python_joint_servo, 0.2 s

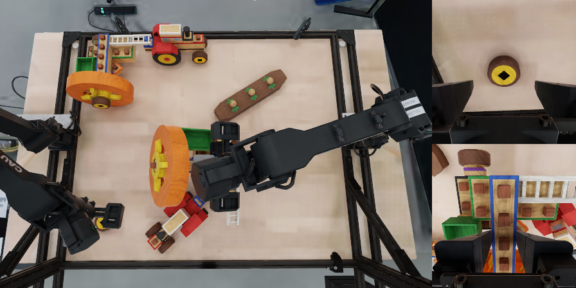R joints 19 112 107 -63 13 15, -104 -14 200, 10 41 -91, -99 1 -10, 32. L joints -52 85 47 -41 10 41, -235 313 62, -26 1 -97, -5 -100 0, 78. Camera -172 -22 805, 20 0 -98, -1 -100 0
right.servo_j([0.326, 1.954, 1.867, -1.101, 0.225, 0.269])
right.gripper.move(0.032)
left.servo_j([-0.903, 1.481, 0.823, -0.713, 0.167, 0.707])
left.gripper.move(0.078)

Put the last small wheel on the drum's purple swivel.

right.gripper.move(0.000)
left.servo_j([-0.909, 1.509, 0.802, -0.665, 0.167, 0.705])
left.gripper.move(0.080)
